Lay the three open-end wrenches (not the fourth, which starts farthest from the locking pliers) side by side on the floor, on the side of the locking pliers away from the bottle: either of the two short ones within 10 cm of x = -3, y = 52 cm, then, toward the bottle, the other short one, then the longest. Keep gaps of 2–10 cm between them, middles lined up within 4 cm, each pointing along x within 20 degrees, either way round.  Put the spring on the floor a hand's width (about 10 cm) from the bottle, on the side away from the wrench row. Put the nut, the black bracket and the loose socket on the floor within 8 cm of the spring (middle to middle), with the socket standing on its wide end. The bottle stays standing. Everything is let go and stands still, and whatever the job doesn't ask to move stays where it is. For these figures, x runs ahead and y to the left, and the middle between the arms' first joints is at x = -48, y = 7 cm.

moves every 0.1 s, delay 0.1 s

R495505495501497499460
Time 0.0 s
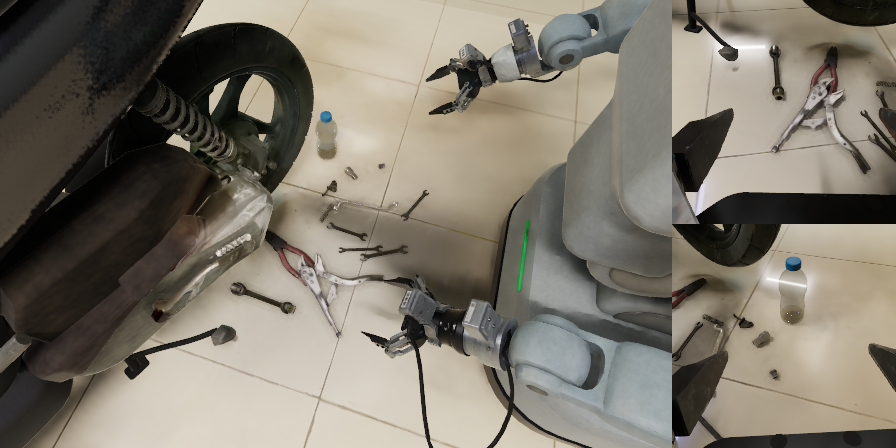C563 R548680425418557504502496600102e686590411 L512681298427557537543496590101e641605227

R489509491501494498460
R478517483502489496460
R471524478503485494460
R465527473504482493468
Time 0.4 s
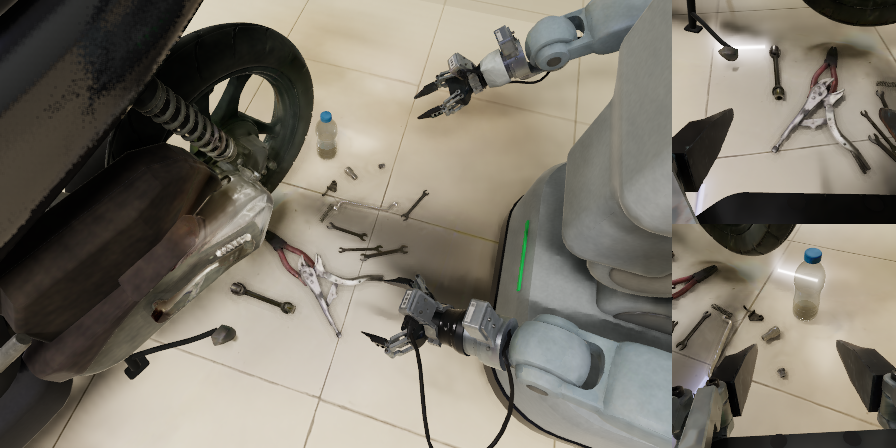C563 R539689417423563492484494599043e675597420 L512681298427557537543496590101e641605227

R462529472504481493480
R460530471504480493493
R460530473504480493500
R459530473504481494500
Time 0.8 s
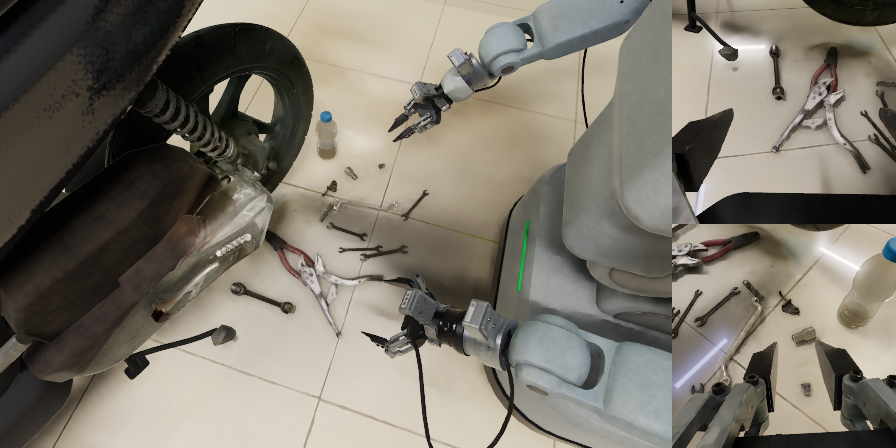C563 R527700407434571476459492591030e658607428 L512681298427557537543496590101e641605227

R459530473504481494500
R460531471504481493500
R459530474504481493500
R459530473504481493500
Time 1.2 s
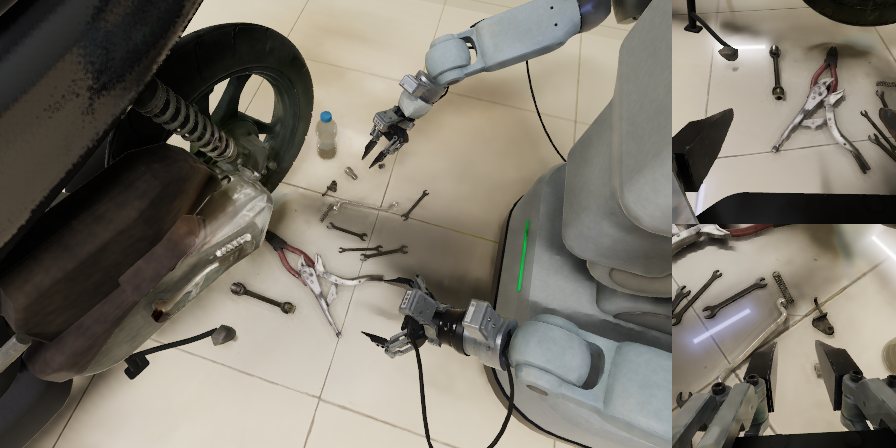C563 R511713395451579463434494575030e632619429 L512681298427557537543496590101e641605227

R459530475505481493500
R461528476504483493500
R464527478504484493500
R474521486503488495500
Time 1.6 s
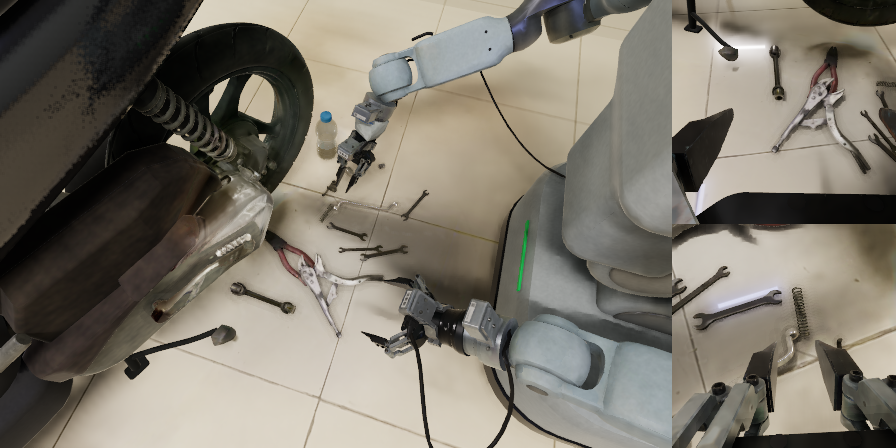C563 R496725384470585457416498555030e605624424 L512681298427557537543496590101e641605227

R481515492502492496500
R492509499502496498500
R497502500
R501501502
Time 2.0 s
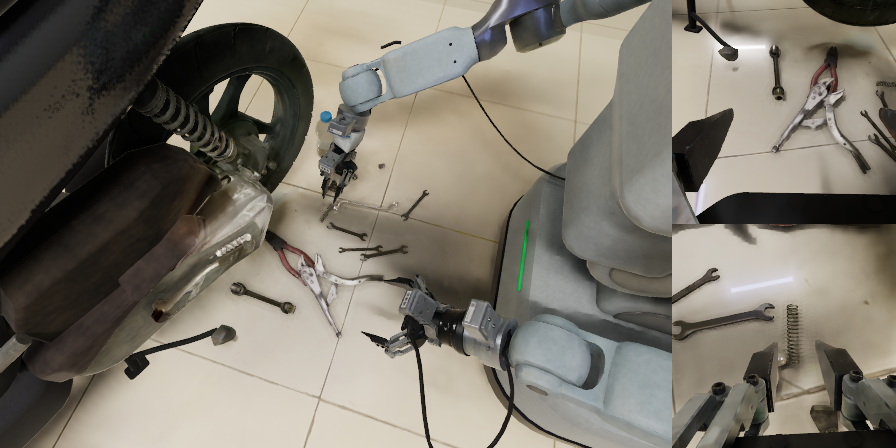C563 R491728381476586456412500548030e591625420 L512681298427557537543496590101e641605227

hold
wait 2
R497508493500501500500
R494514485
R495519484500501499500
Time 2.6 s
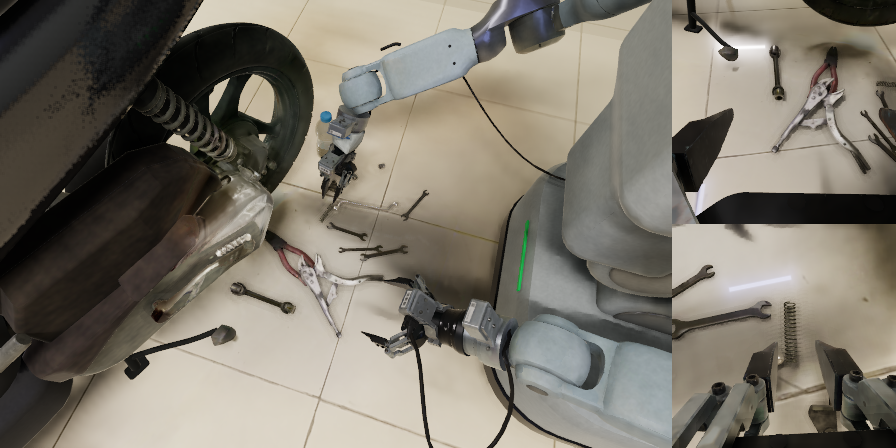C563 R490731379475587457413500549030e590625418 L512681298427557537543496590101e641605227

R496522491
R498518498
R500513500
R499507501
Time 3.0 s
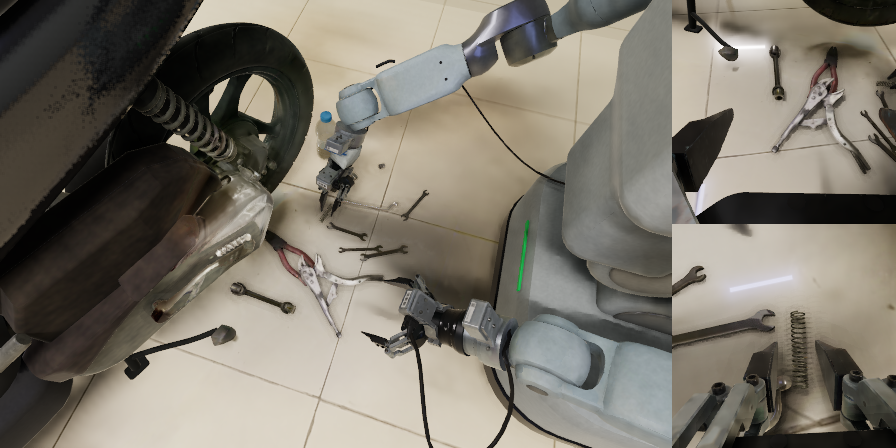C563 R490739377476587457413500550030e586627413 L512681298427557537543496590101e641605227

R498504500
R498502499500500500471
R498500499500500500471
R498500499500500501481
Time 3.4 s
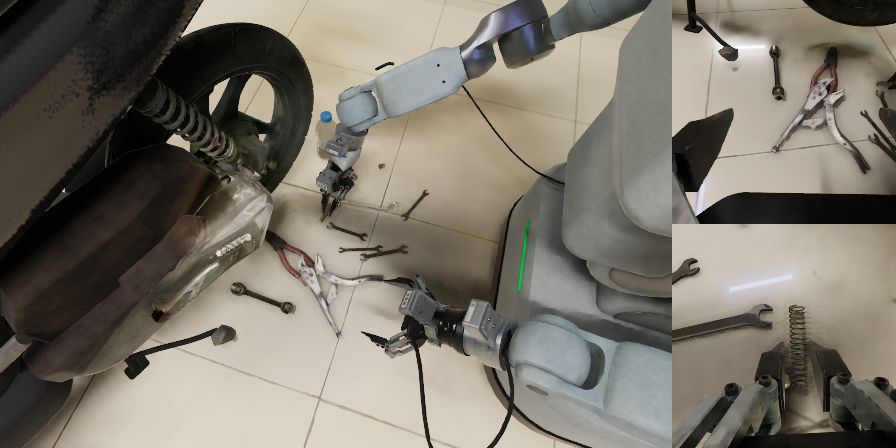C563 R490740377476587457413500550011e585627412 L512681298427557537543496590101e641605227

R498499499500500501490
R500499499500500500490
R500500500500500500490
R500493500
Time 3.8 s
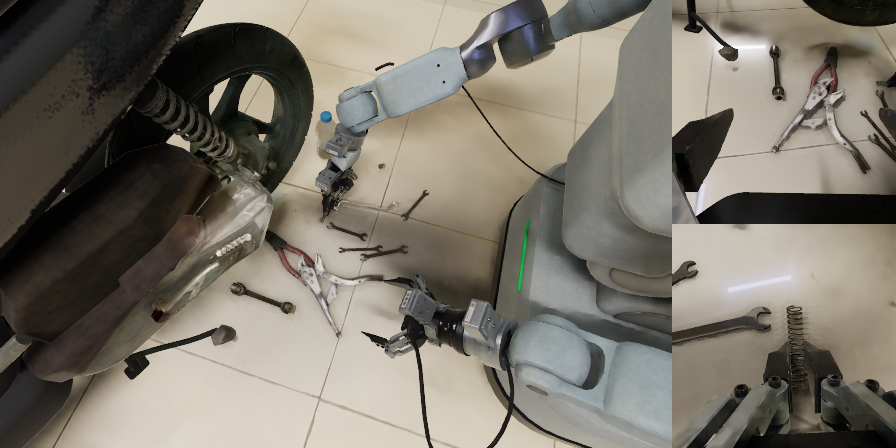C563 R489740377475587457413499550011e586627413 L512681298427557537543496590101e641605227

R500485500
R501474504
R503468507
R504473509
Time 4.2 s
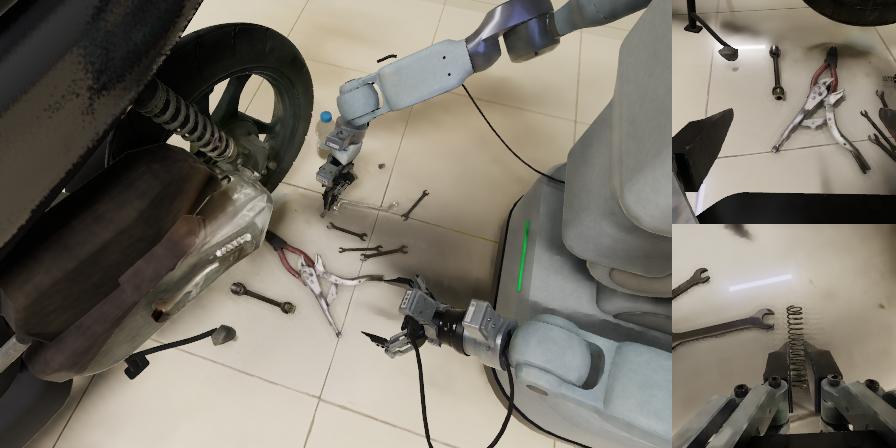C563 R491731379475587458413500550011e589626417 L512681298427557537543496590101e641605227

R504481508
R504491504
R501497501
hold
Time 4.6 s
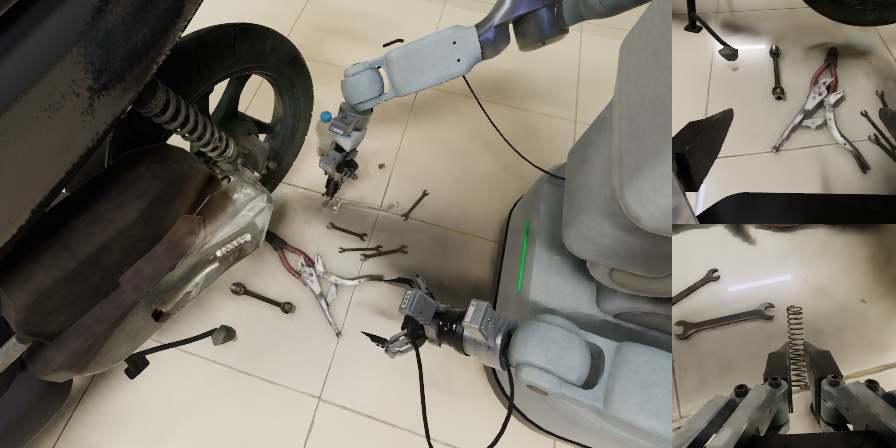C563 R492727382475587457413499550011e594625421 L512681298427557537543496590101e641605227

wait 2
R505498507499504500490
R510497515499507500490
R519497532500512500490
R523494541500516500490 Le492498487
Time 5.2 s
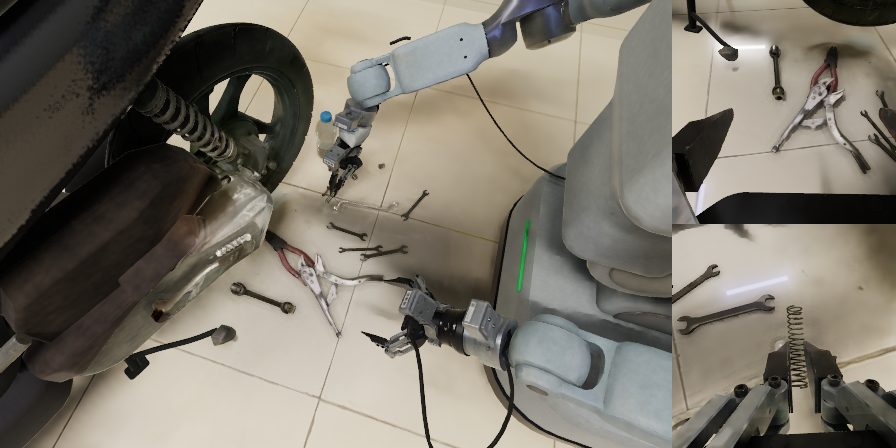C563 R496726387471586459419500558011e601624424 L512681298427557537543496590101e640605227

R528495549500518500490 Le490498485
R529495550500519500490
R531497552501520500490
R530498551501520500490
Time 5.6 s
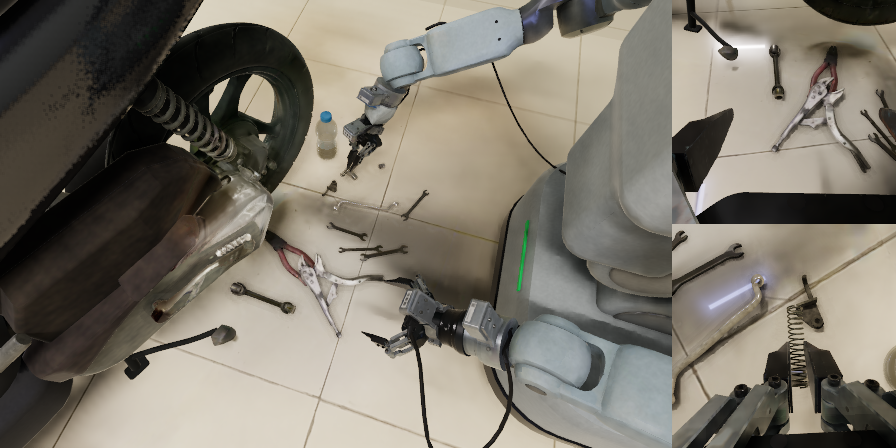C563 R508724408461587469438500578011e619622428 L512681298427557537543496590101e638605224

R525500553500520500490
R519502557500520500490 Le493498489
R503505560500521500490 Le493498490
R491508560501521500490
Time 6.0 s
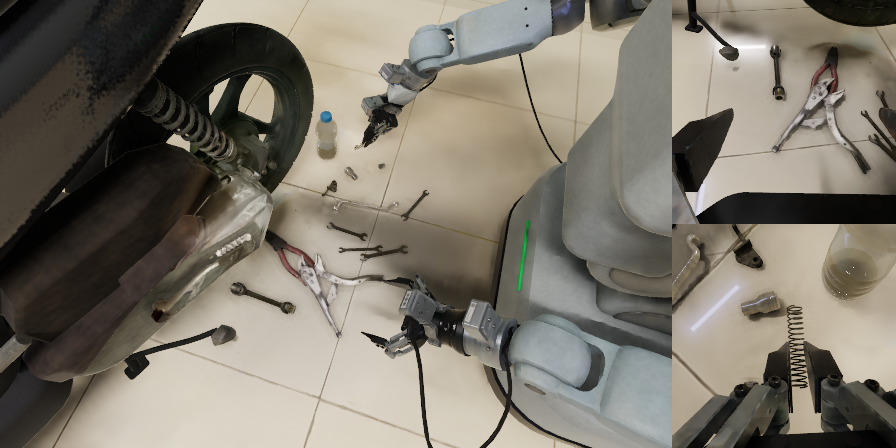C563 R516725430454587481463500593011e629621428 L512681298427557537543496590101e637605223

R475509555501521500490
R465509551500521500490
R458508545500520501490 L499506507499500498460
R458510542500520501490 L498511515498499496460
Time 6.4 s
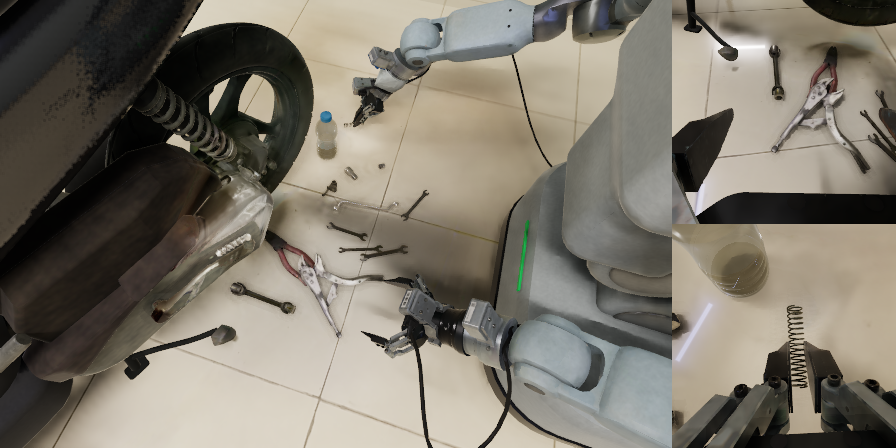C563 R505729451451587496492500600011e619625424 L512682299428558537543496590092e636607224

R469517527500513500490 L497521529497499493460
R481522516500507500490 L496528540496499490460e475539522
R493521508500503499490 L494531548496499489464e467544528
R499516504 L494533551496500489477
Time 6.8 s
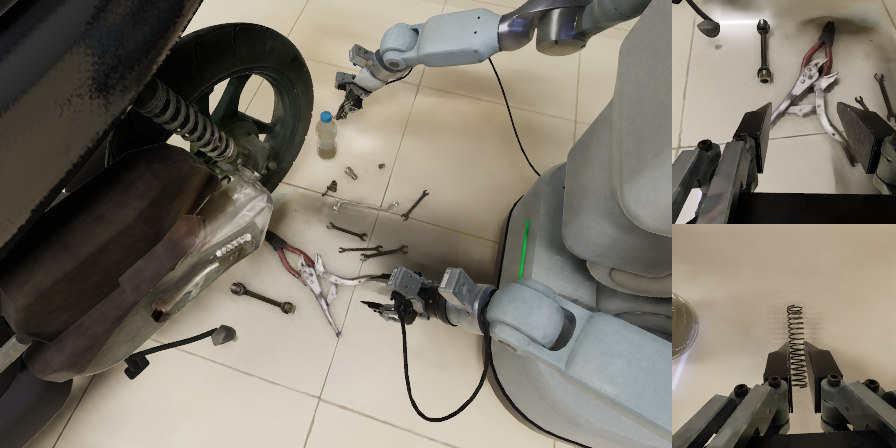C563 R496737458450587502505500600011e605628421 L511692312435570531540497591035e629619234

R498509502 L495535552496499488491
R498506500 L494536551495499488500e461537546
R498502499500500500518 L494535551495499488500e422535512
R499500500500500500519 L494536550494500488500
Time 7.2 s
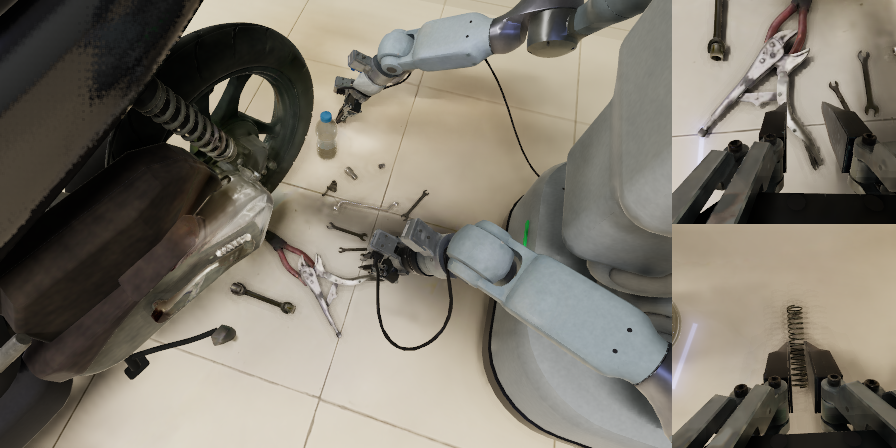C563 R496739459451587502505500600013e602628420 L511707333449582525536495593026e611635250

R499491500500500501515 L491536548491502489500e415523523
R500484500500500501505 L492536550493501489500
R506473502 L492534545493500490500
R511466502e533493517 L495535541493500489500e452503549
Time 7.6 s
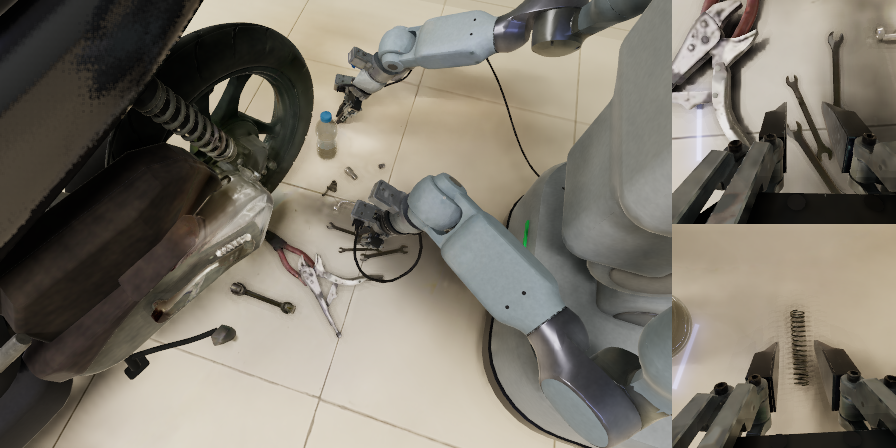C563 R497734458451587502505501600028e607627422 L509721353463592516536498593026e584642262

R509470501e529492516 L495527529495500492500e461499536
R508478499 L494520517496499495500
R505490496 L498512505497500497500
R502496501 L500505500e492499502
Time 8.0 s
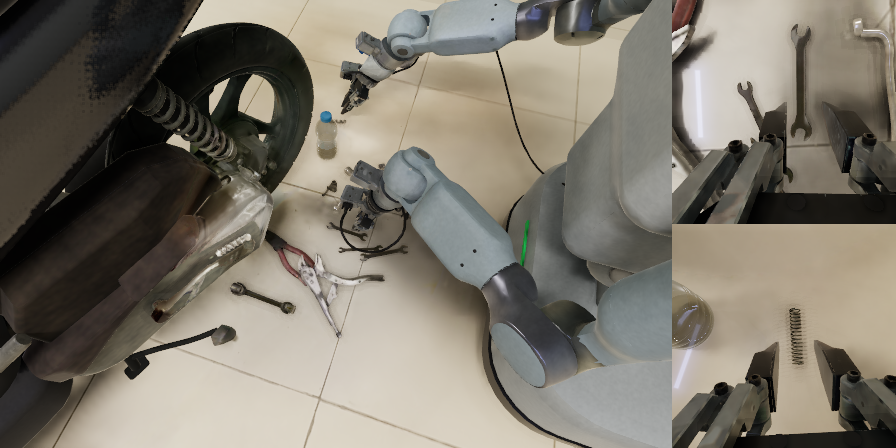C563 R500725458450587502505501600028e615625425 L509728364471595512535499594026e573642275

L500503497e495499497
L499502496
L500501497
L500501497
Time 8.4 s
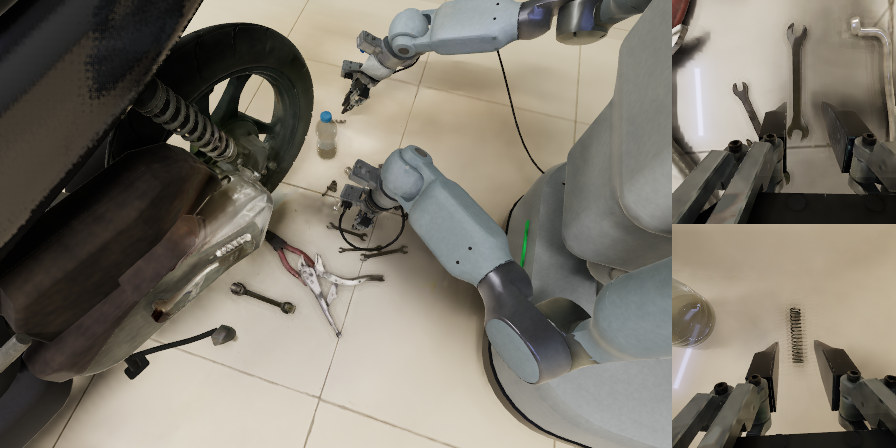C563 R500725458450586502505501600028e616625425 L508729363471595512536499593026e572642276

L500501498
hold
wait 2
L495508501
L489516503
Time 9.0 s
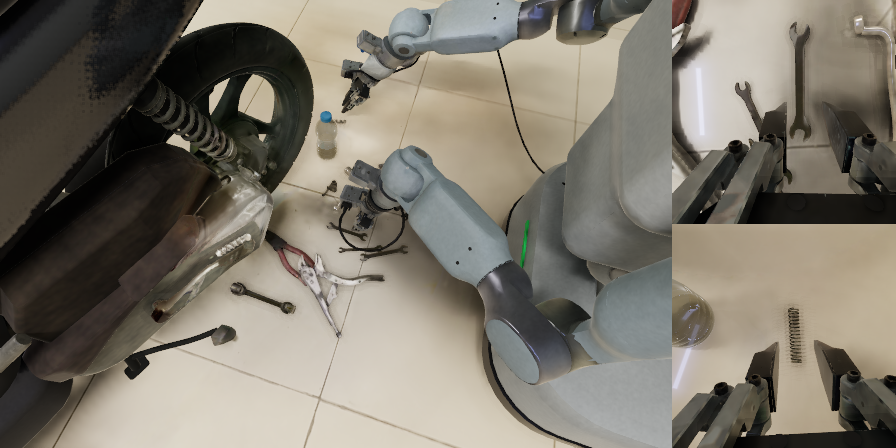C563 R500725459450587502505500600028e616625425 L508730363472595511536500593026e571642276

L489520503
L493521503e475495501
L498518501e475495496
L496512497
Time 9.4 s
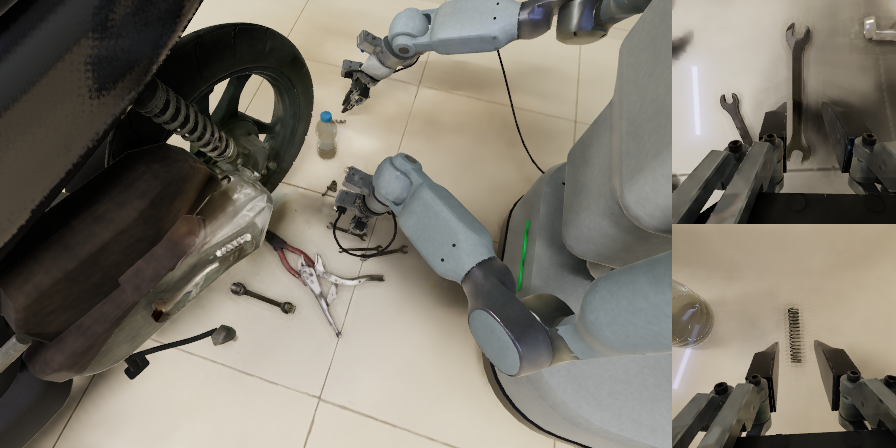C563 R500725459450587502505500600028e616625425 L505738364472595511535500594026e564641277

L499507500
L500505501e485496497
L500502503500500501474e481495496
L497502499499501501474
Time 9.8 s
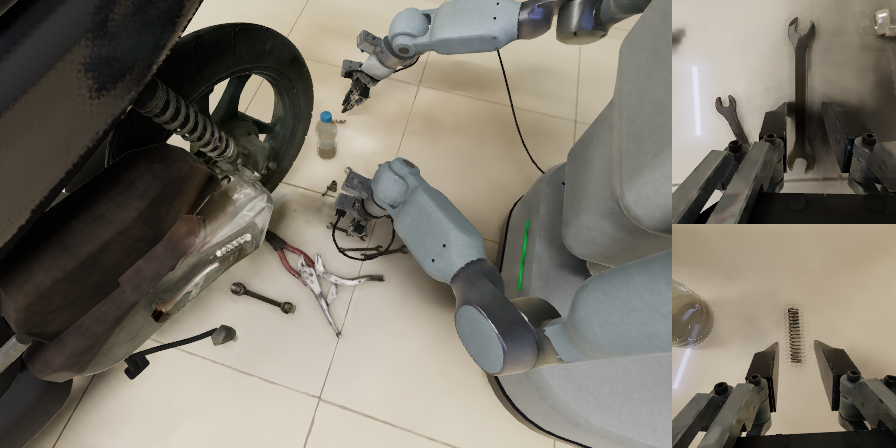C563 R500725459450587502505500600028e616625425 L505740364471595511535500594016e560640276

L500502499499500500484
L500501499500500500493
L501494499500500500493e493498494
L501487499500500500493
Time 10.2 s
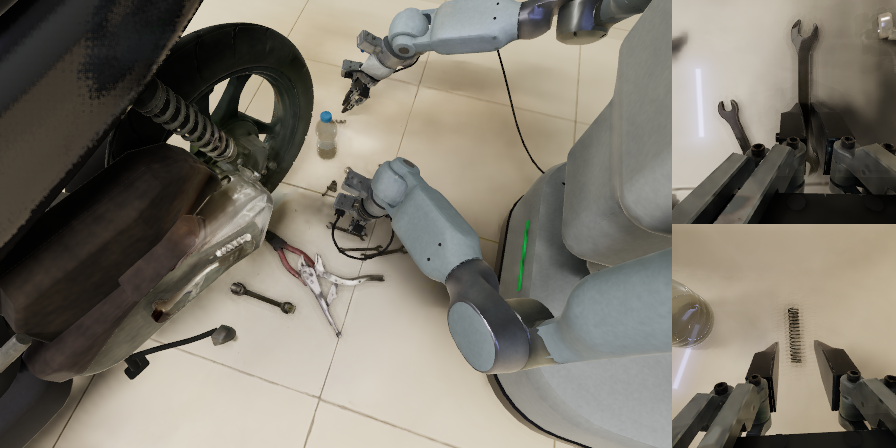C563 R500725459450587502505500600028e616625425 L505740364472595510535500594008e557639275

L501475501
L505466504e491497486
L509472503e488495485
L506479502
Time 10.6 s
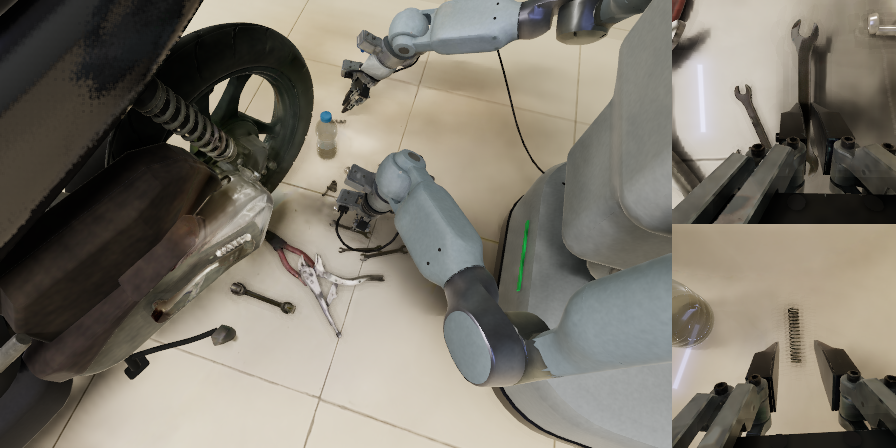C563 R500725459450587502505500600028e616625425 L507731362472595510535501594008e554638271

L504488503
L503495503e496498498
L502499501e496498499
L498498502
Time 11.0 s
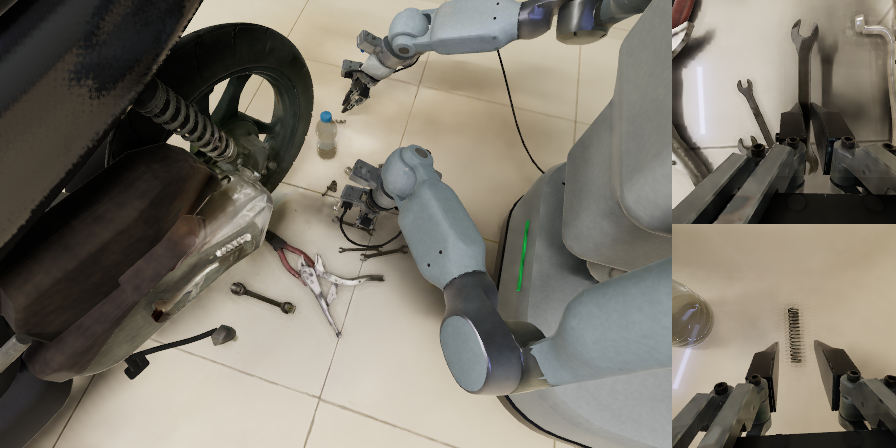C563 R500725459450587502505500600028e616625425 L509728362471595510535500594009e552637269

L498497503
L499498502
L500498502
L500498502
hold
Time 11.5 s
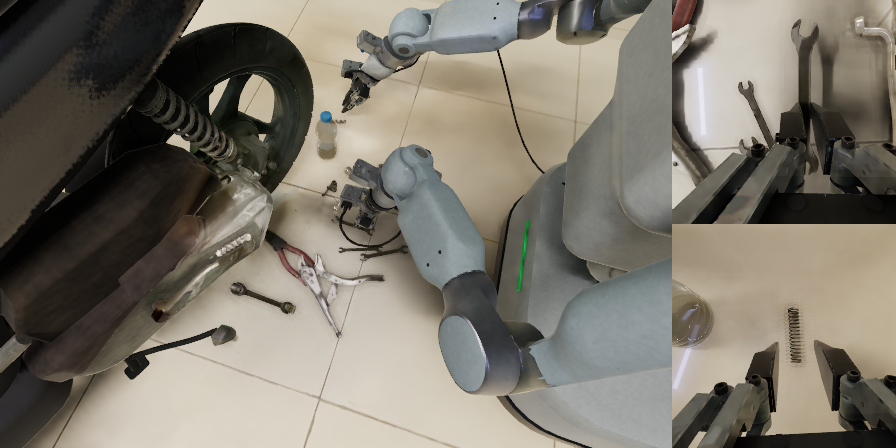C563 R500725459450587502505500600028e616625425 L508728363471595511535500594009e552637268

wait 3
L496499491
L493498482
L486498463
L484497452e483485455
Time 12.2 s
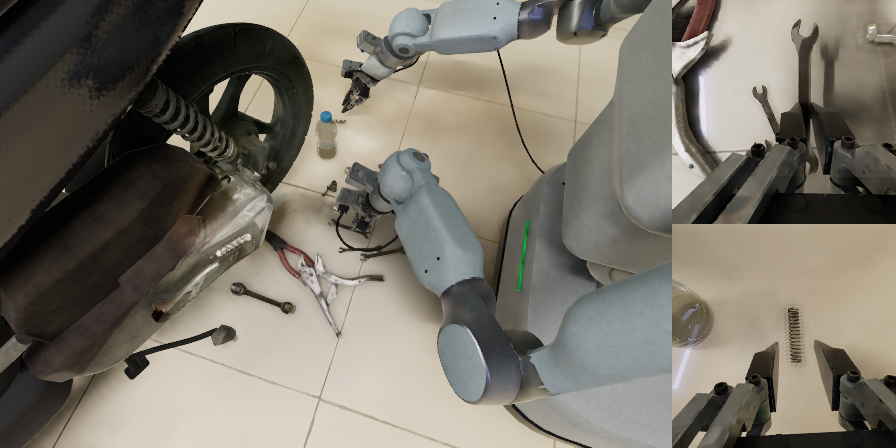C563 R500725459450587502505500600028e616625425 L505726356471595511535500594009e550635261

L480496443500499500492e482481449
L476494442
Re499495506 L478495443
Re499494507 L479496441500499500492
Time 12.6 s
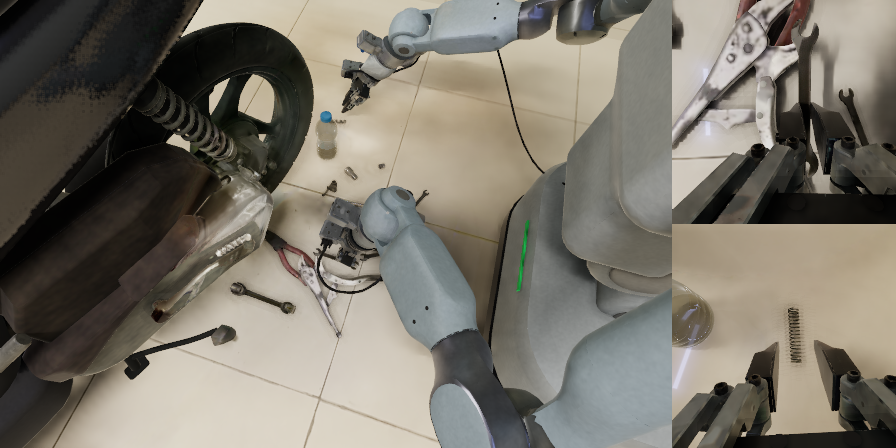C563 R501725459450587502506501600028e616625426 L494725333470595511534500594009e545628242

L480498441
R498500499 L480499440e493471459
R498500499 L480500439e492468462
L477499439499499500492
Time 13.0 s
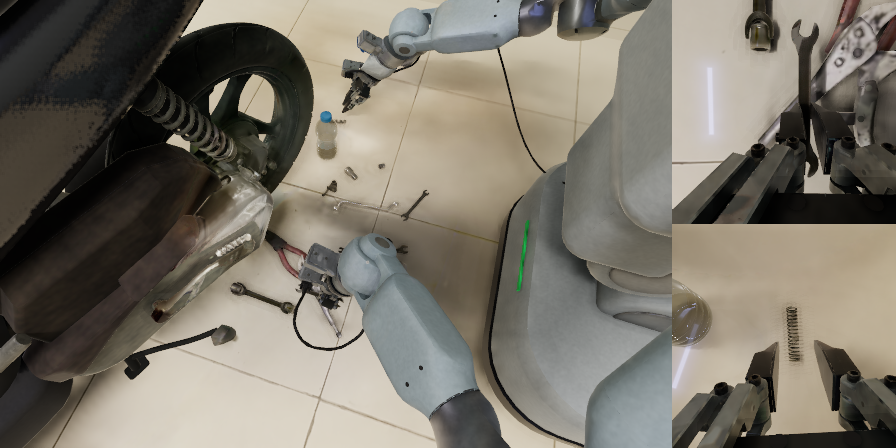C563 R500725459450587502505500600028e616624427 L485724309471595511534500594009e543617226

L478500440
L477502438
Re500494507 L476504435
Re500493508 L476506436498498500492
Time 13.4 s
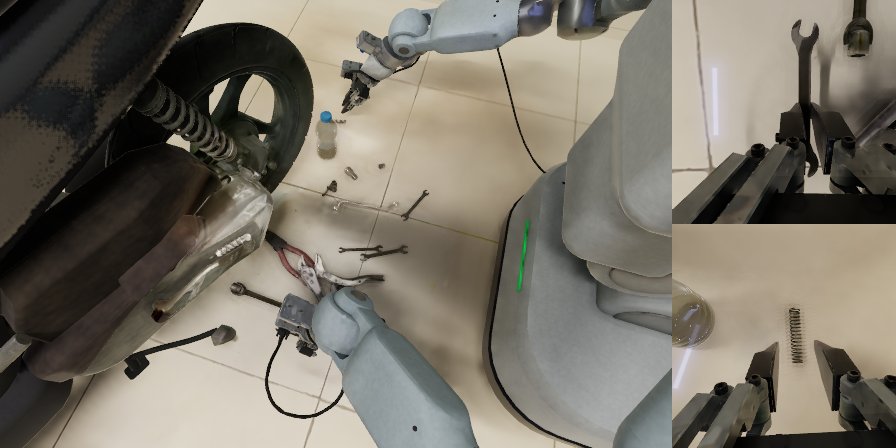C563 R500725458450586502505501600028e616623427 L475724286471595512533499594009e542607214

L477508435
L477510436e496481488
L477513434e495484492
L477514435499498500492
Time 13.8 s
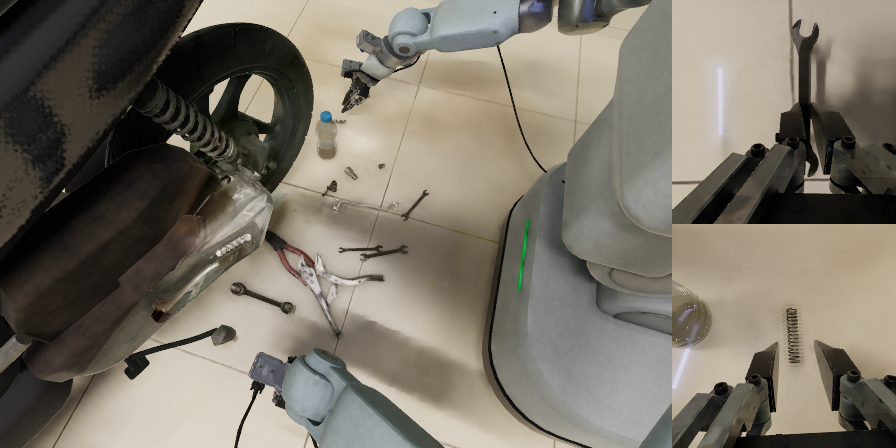C563 R500725459450587502505500600028e617622429 L465728263471595511533499595009e541601210

R506500491500502500491 L484521452
R511499485501504500491e518499501 L489527467
R519499467500506501494e532504493 L497525487
R525499455501508502500 L498518492
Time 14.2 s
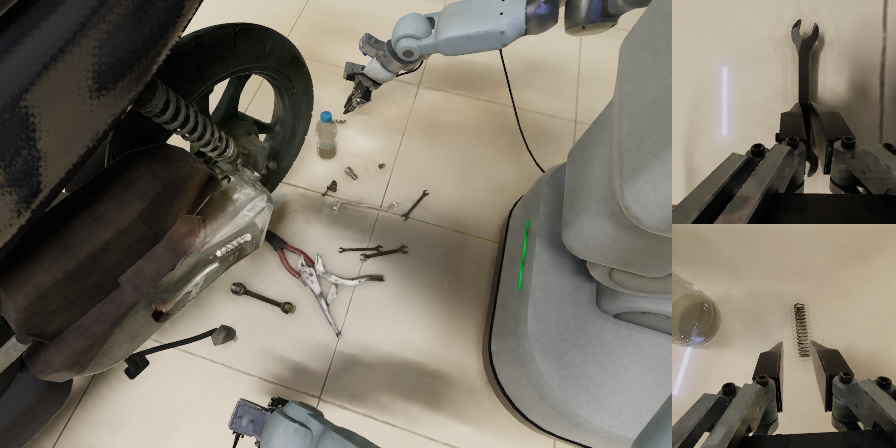C563 R503724454449586507512499599020e622624425 L460737252471595511531499595009e539602212

R523500440499510502500 L498510494
R517499434499511502500 L499507496
R504497434499511503500e517518465 L500504497499500500517
R496498433499511503500e505517465 L501502497499500500517
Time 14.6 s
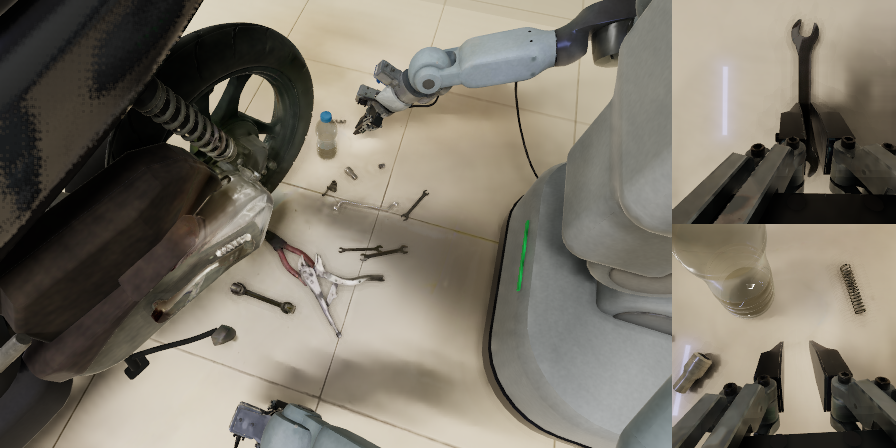C563 R509724431449584516529499596020e632632411 L459740250470595510531500595010e539603213

R487500435500510503500 L501493497500499500514e496490495
R482503433499510503500 L502485497500499500505e497485490
R482507440499510503500 L505474496
R481510444499510503500e476512466 L509468499
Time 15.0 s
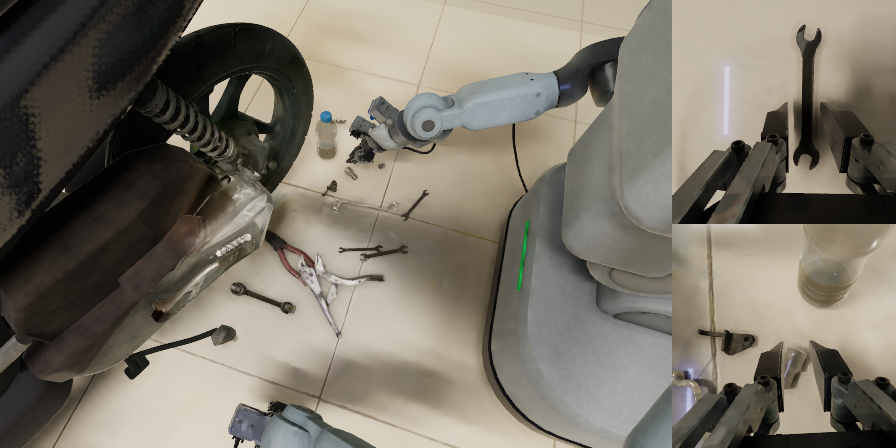C563 R502725407448582525543499590020e628639395 L459734249470595509530500596024e539599210

R486510459500508501500e477506484 L510473500
R489509470500504500500 L510481500
R495505486 L508492500
R499502495 L505498499
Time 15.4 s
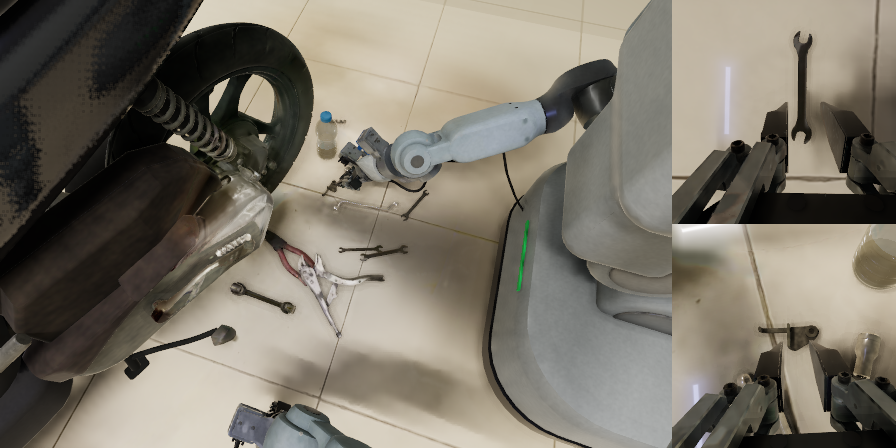C563 R497728394449581529551500586020e622642387 L462725249470595510530500595024e541593205

Re498499505 L504501499
L503501498
L503501497
L503501497
